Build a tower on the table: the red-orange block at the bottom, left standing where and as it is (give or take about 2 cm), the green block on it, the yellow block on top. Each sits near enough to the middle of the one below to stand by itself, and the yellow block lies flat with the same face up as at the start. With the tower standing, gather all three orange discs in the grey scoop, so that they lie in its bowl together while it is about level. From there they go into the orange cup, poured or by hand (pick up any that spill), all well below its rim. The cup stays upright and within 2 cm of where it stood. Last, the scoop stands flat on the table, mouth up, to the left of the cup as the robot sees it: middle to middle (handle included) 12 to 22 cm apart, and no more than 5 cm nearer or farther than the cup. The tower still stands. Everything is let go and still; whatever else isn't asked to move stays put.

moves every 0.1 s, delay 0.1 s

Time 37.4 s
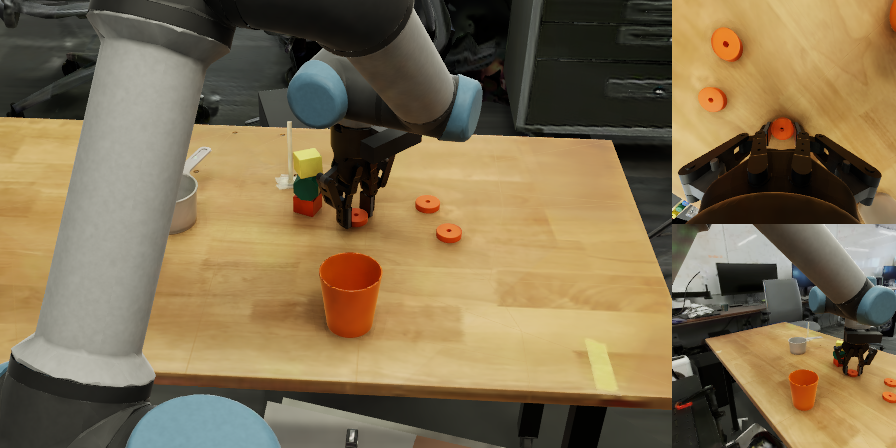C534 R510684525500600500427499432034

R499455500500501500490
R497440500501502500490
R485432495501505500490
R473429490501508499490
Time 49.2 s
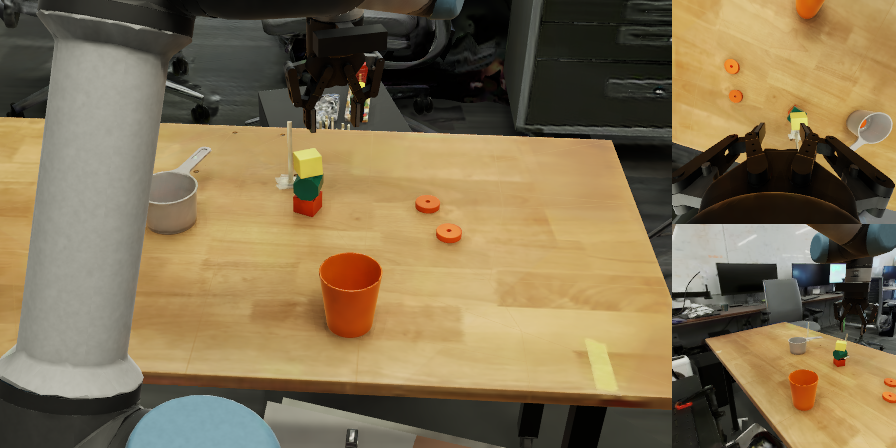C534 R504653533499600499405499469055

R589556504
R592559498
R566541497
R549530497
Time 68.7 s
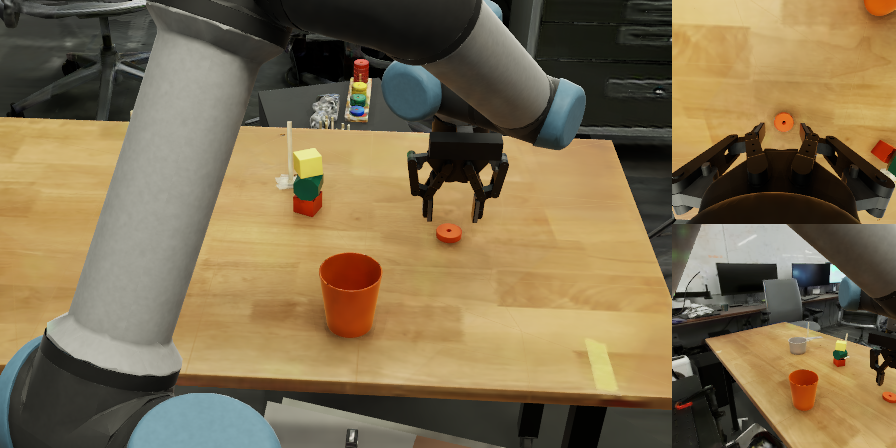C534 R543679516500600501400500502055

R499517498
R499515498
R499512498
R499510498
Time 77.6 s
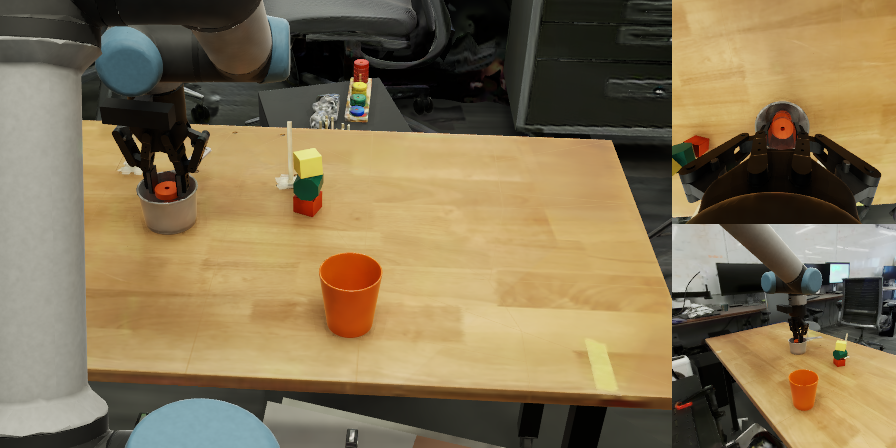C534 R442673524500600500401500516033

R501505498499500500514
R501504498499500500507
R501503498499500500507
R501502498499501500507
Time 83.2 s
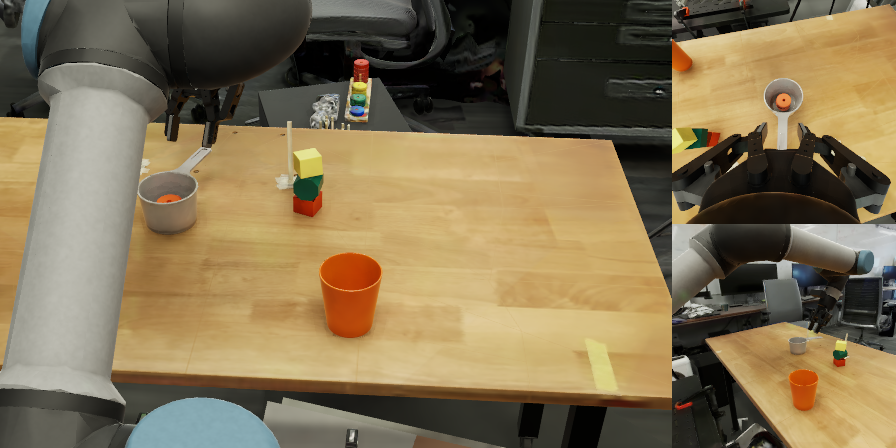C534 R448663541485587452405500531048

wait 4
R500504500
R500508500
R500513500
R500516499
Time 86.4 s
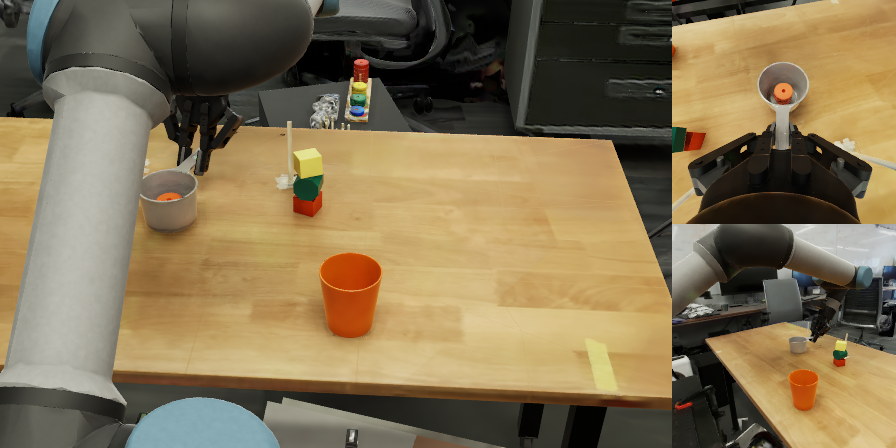C534 R448675541484586452405500532018

hold
R500498500
R500496500
R500490500
R500486500
R500480500
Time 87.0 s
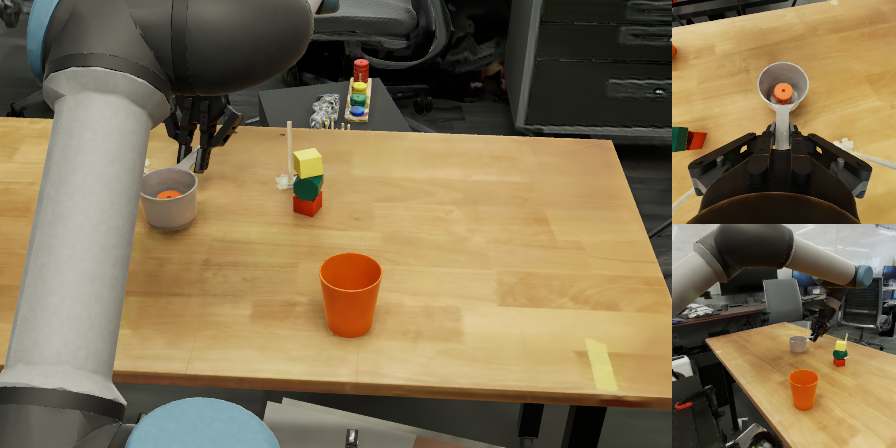C534 R448674541484586452405500532018

R500475500
R500478500
R500483500
R500488500
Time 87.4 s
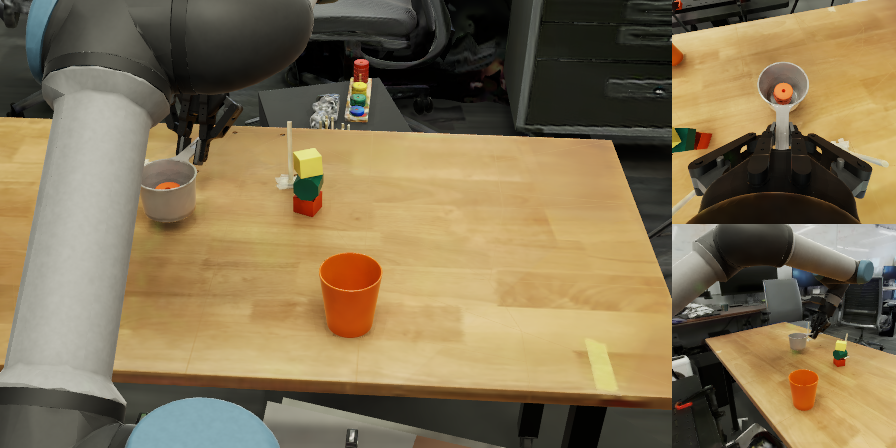C534 R448670541484586452405500532018

R500491500
R500493500
R500494501
R500495501
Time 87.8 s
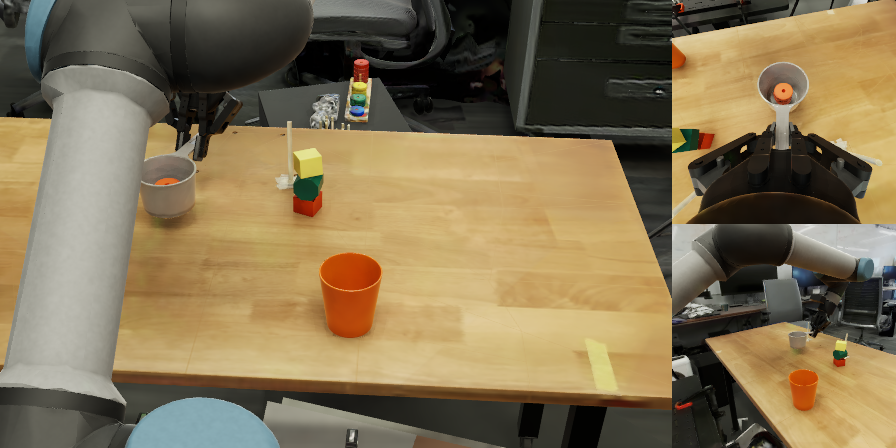C534 R448668541484586452405500532018

R500497501
hold
hold
hold
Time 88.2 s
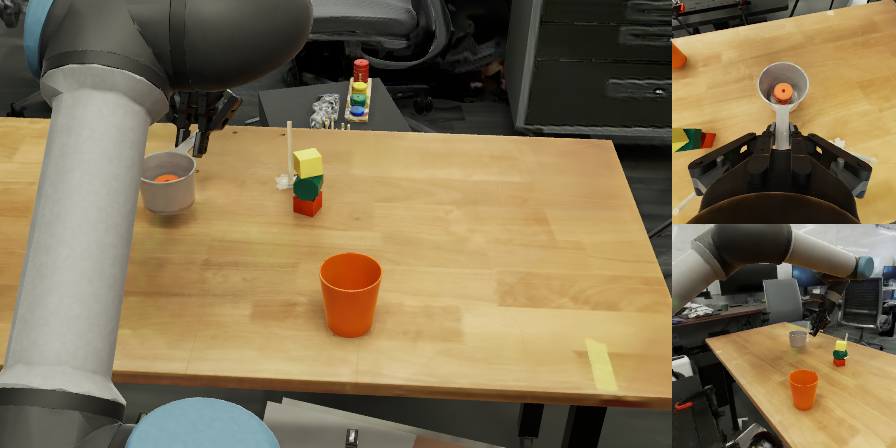C534 R448667541484586452405500532018

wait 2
R502499499501499501490
R507495499503498502490
R515488497506496504490
R524479495510493507490
R533470491514491509490
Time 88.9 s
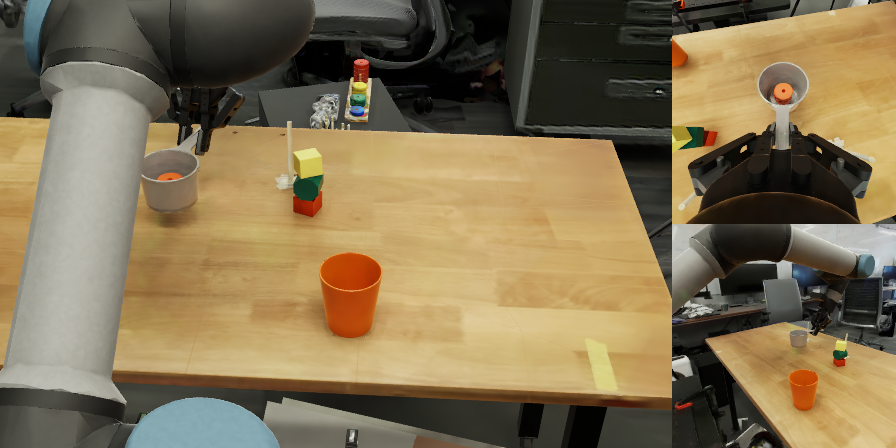C534 R450666541484587454405498530018

R542463486518487511490
R548457480521485512490
R553453473525482513490
R556451465528479512490
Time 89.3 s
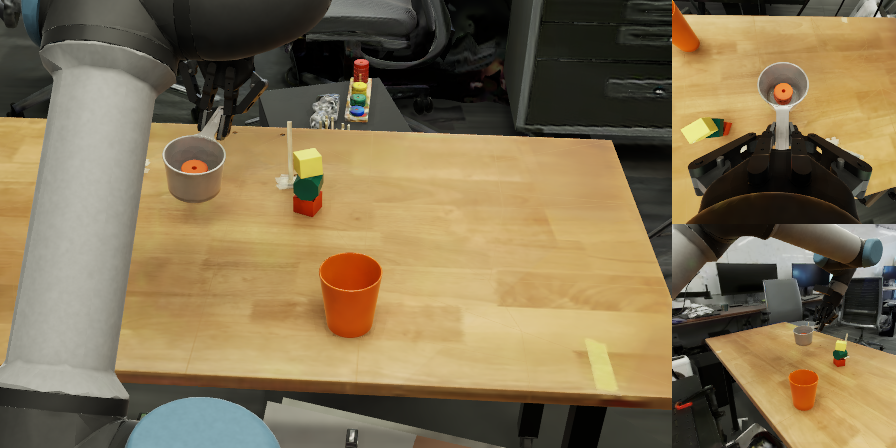C534 R459657539479591465403486520018

R557451456530477510490
R556452448532475508490
R552456440533474505490
R548461435533474502490
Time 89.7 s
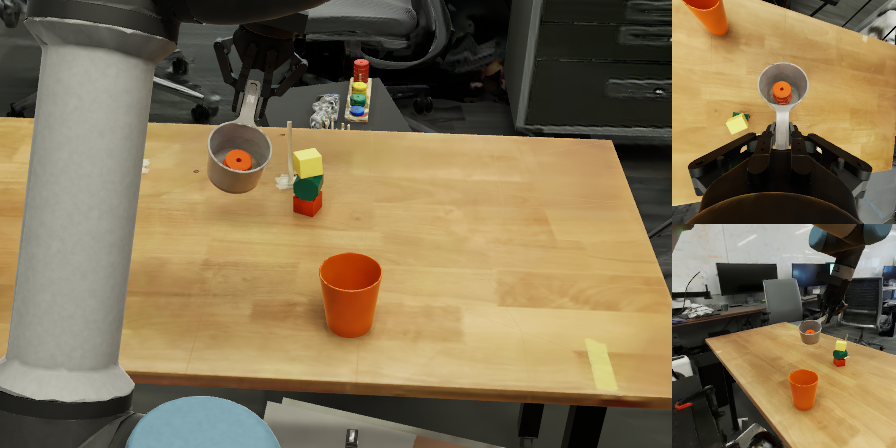C534 R473645530475595484403474497018

R542467431533474499490
R535474430532474496490
R528480431530475494490
R522487434527477492490
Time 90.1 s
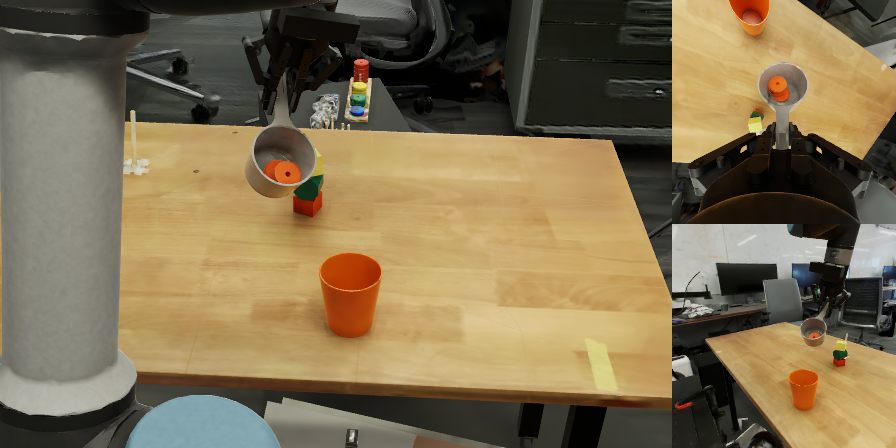C534 R484635514475597505407478470018

R516492439524479492490
R512496447520482492490
R508499456516486493490
R505501468511490494490
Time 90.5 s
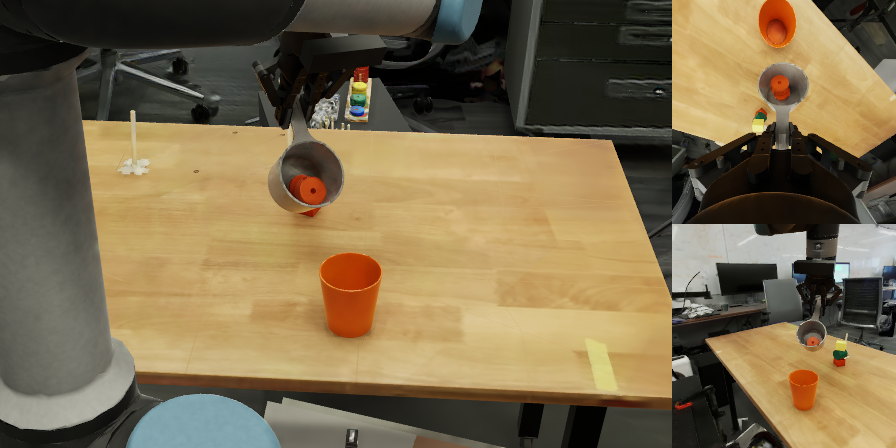C534 R489632500479595522414492450018

R502502479507494496490
R501503487504496498490
R500503493
R500503496
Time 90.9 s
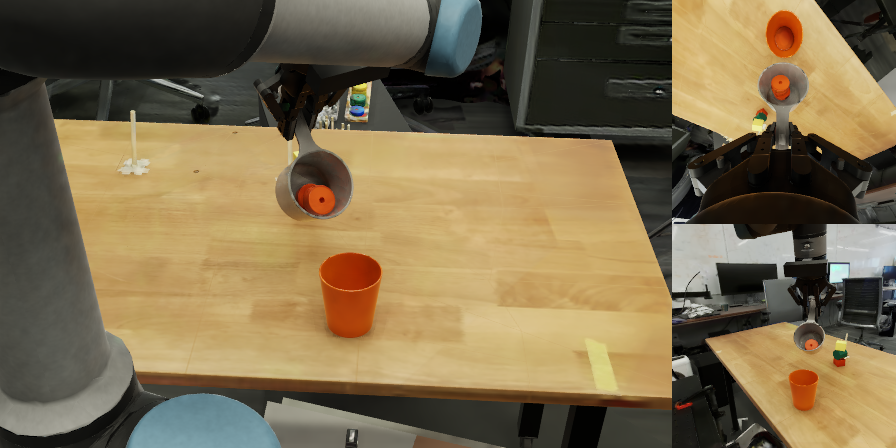C534 R490631494481594528417500444018

R499503497
R499503498
R499503499
R500503499
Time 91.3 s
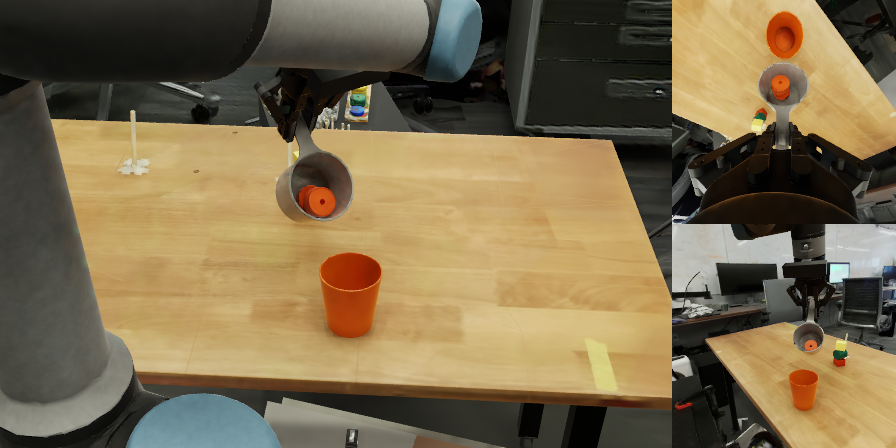C534 R490632494480594528418500443018

hold
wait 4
R502497497505500503490
R505494493510500507490
R506492490513500508490
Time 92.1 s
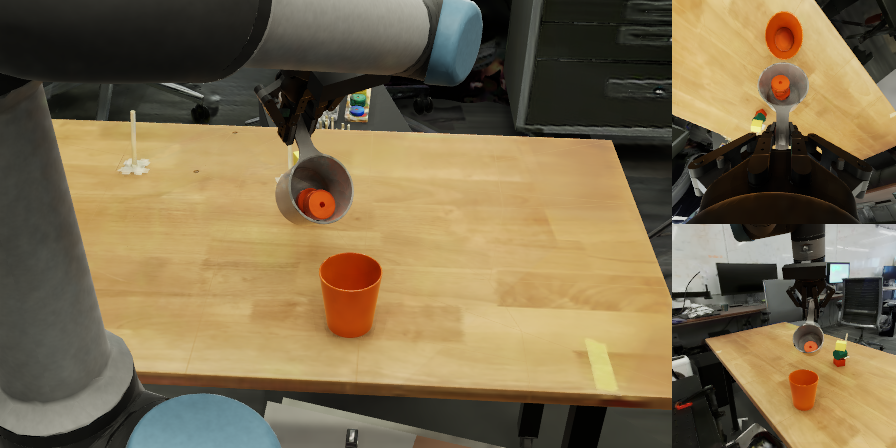C534 R490632493479593529418500443018

R508492487516500510490
R510494485519500512490
R510495485518500511490
R510498484519500511490
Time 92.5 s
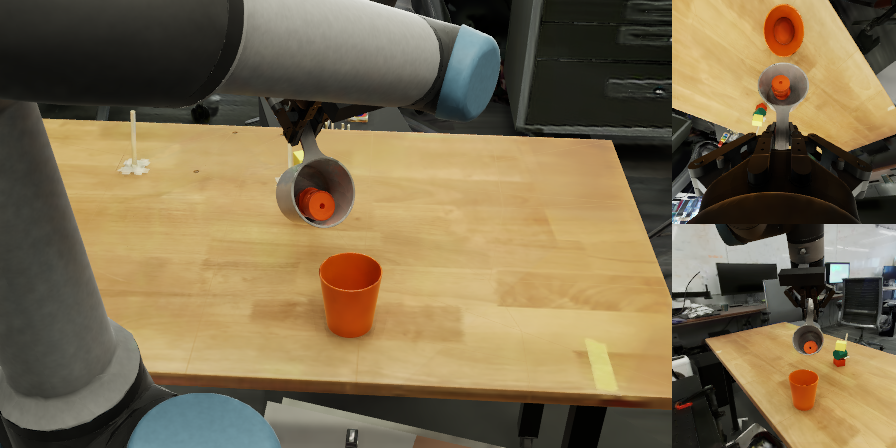C534 R492631490472587540418499443018

R510500484519500511490
R510502484518500511490
R511503483518500511490
R511504483518500512490
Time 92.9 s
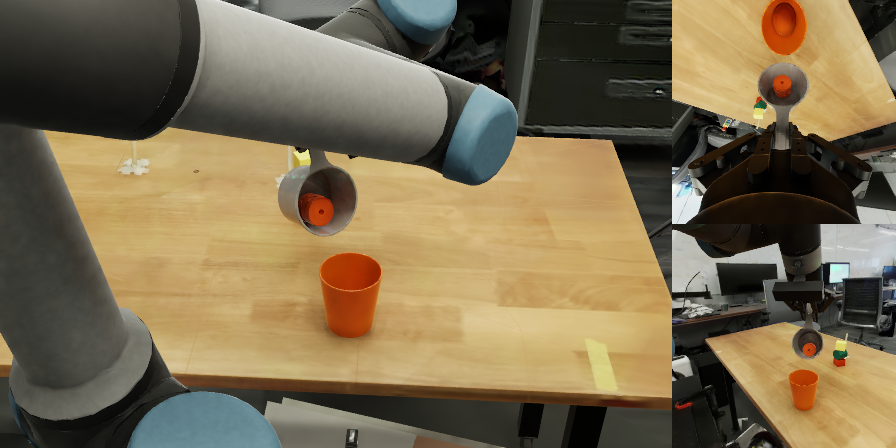C534 R495631487463577552418499443018

R512504482519501512490
R512504481519501512490
R512503481519501512490
R512502482519501511490
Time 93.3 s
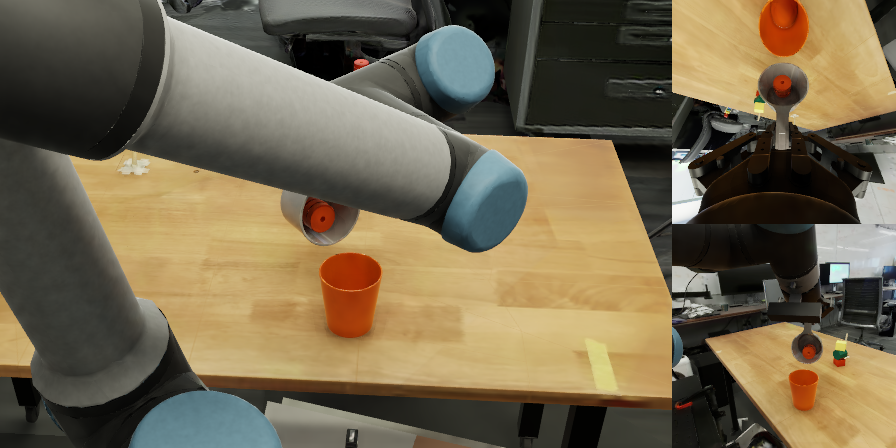C534 R498633482456564563418499443018

R509501486515500509490
R509500487514500508490
R508499487513500508490
R508499487512500508490
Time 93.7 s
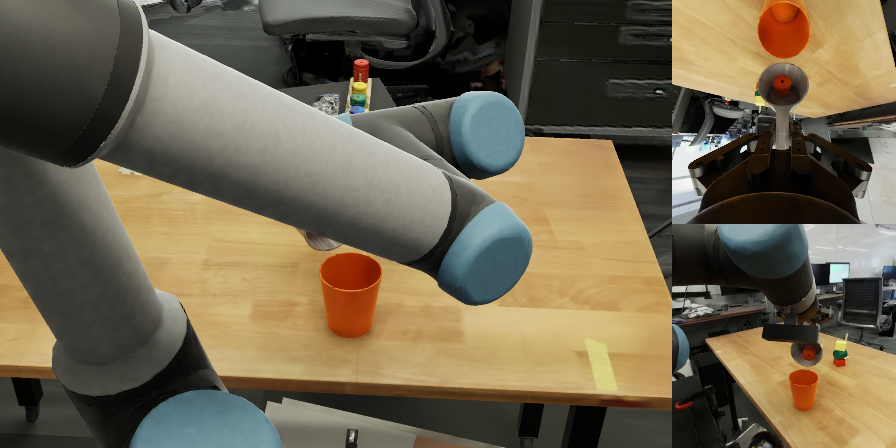C534 R500633479451551571418500443018

R508498488512500507490
R507498488511501507490
R507499489510501506490
R506499490509501506490
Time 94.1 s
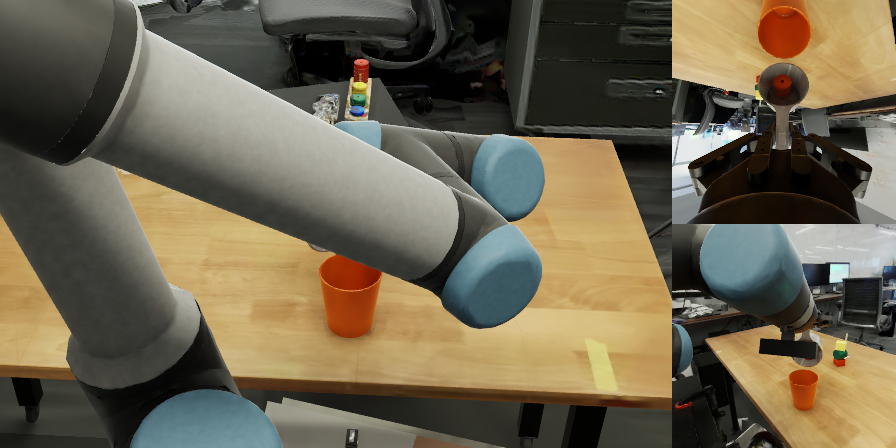C534 R502633476448541575418500443018

R505499492507500505490
R504500494506500504490
R503499495505500504490
R503499496505500503490
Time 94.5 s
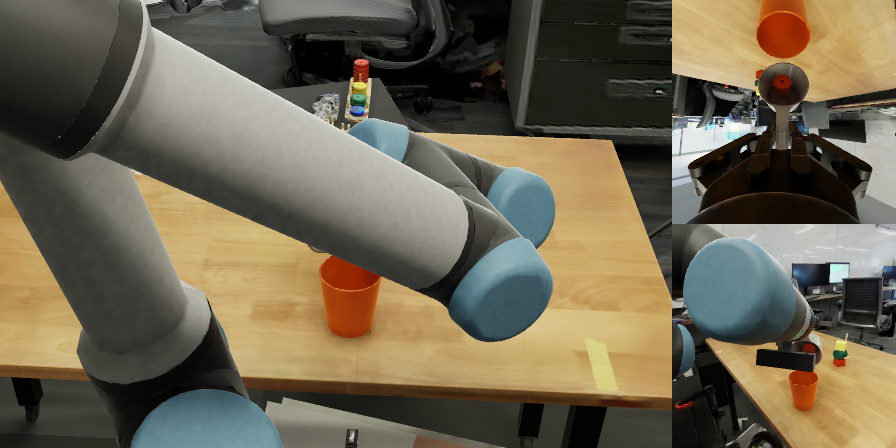C534 R504633474447534578417500444018

R503499496504500502490
R504499497504500502490
R504499497503500502490
R504499498503500502490
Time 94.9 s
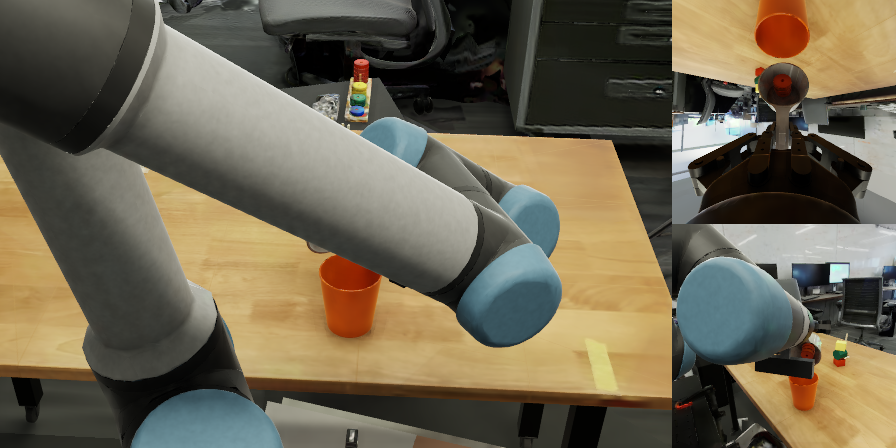C534 R504633473446529579417500444018

R503498498503500502490
R503498498503500502490
R503498497503500501490
R503499497503500501490
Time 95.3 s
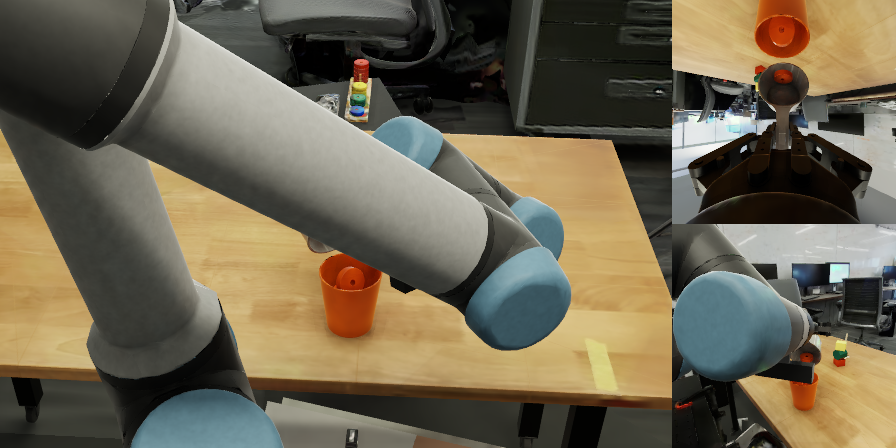C534 R505634472445527579417499444018

R504499497503500501490
R504499497503500502490
R504499498503500502490
R503499498503500502490
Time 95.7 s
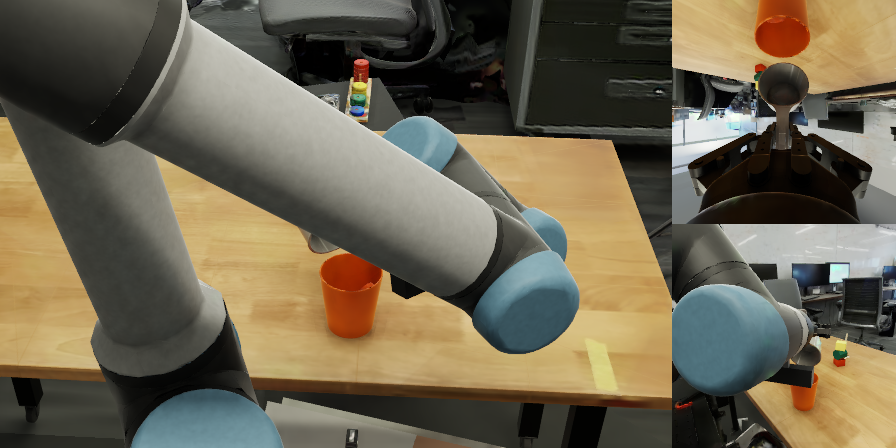C534 R505634471445524580418500443018

R503499498503500501490
R503499498503500501490
R503499497503500501490
R503499498
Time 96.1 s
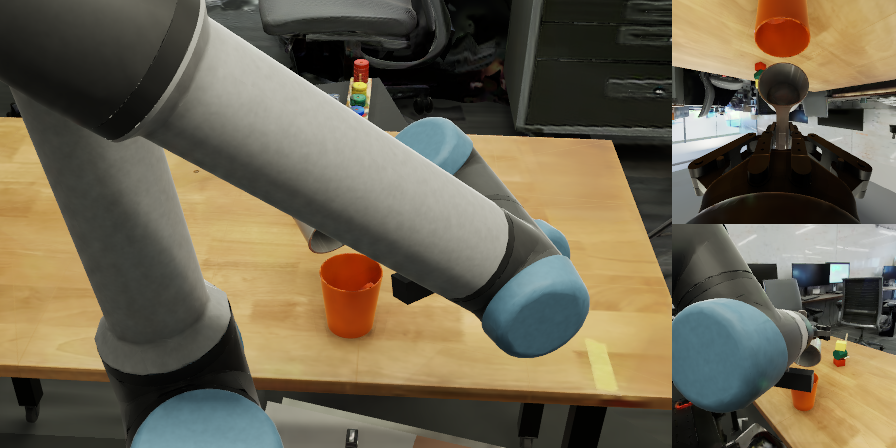C534 R505634470445521581418500443018

R503499498503500502490
R503499498503500502490
R504499498503500502490
R504499497503500502490
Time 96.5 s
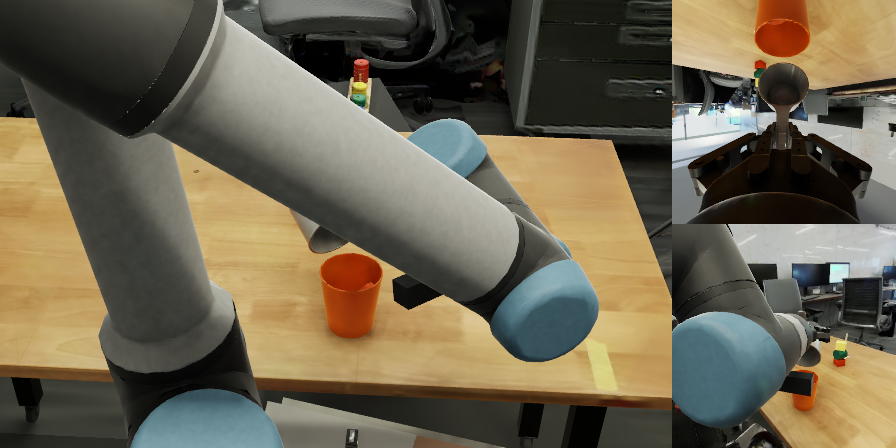C534 R506634470444519581418500443018

R504499498503500501490
R503499498
R502499499
hold
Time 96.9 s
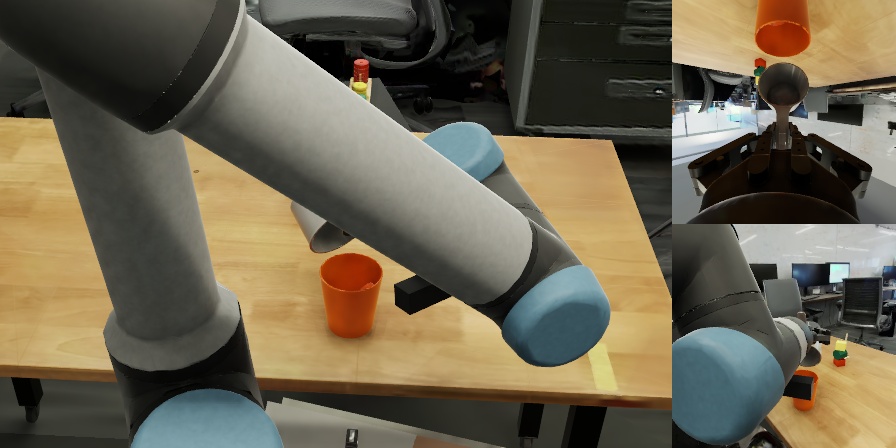C534 R506634469444516581418500443018

hold
hold
hold
hold
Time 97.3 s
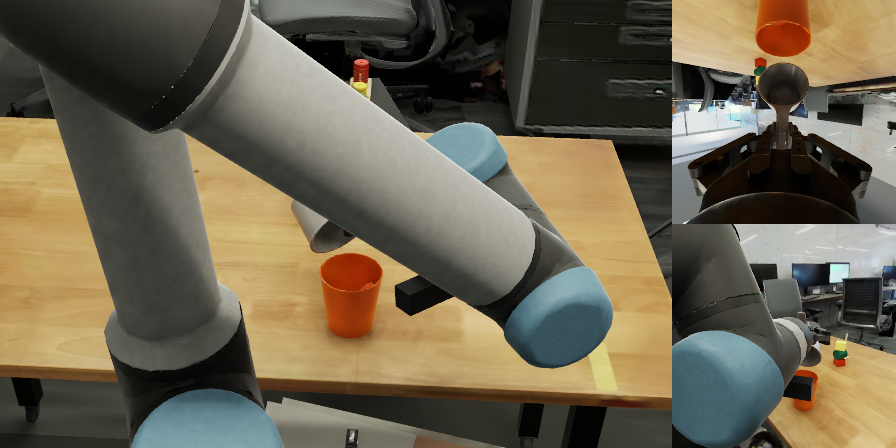C534 R507634469444515581418500443018

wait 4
R492495503493500496490
R484490506486500492490
R479489508483500489490
R476489508482500488490
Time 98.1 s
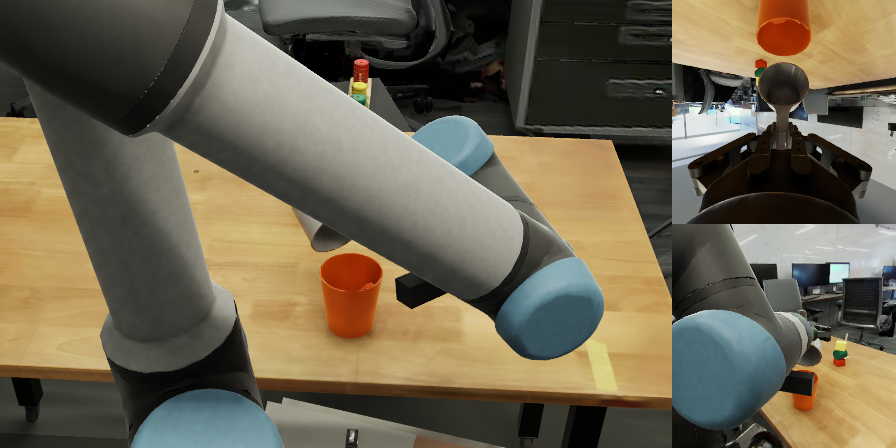C534 R506633470445521581418500443018

R475490508482501488490
R479493507485501490490
R479495507486501491490
R478497507486500491490
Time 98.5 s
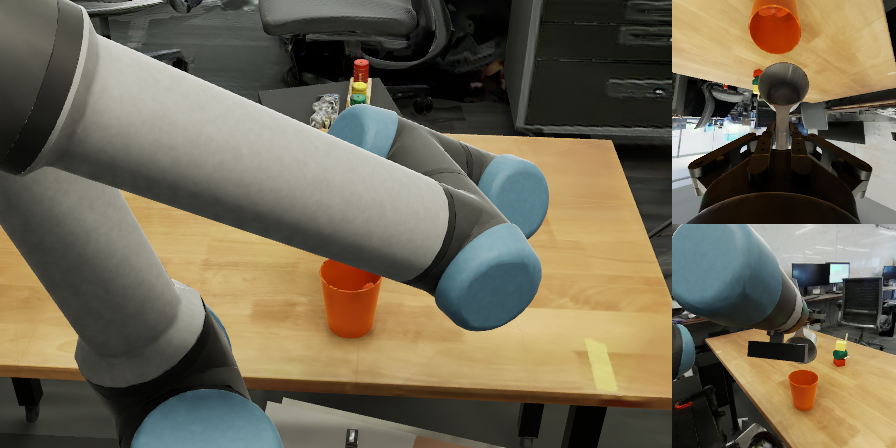C534 R501630472448538576418500443018

R477499507485500490490
R479500506487500491490
R479502506487500491490
R479504506486500491490
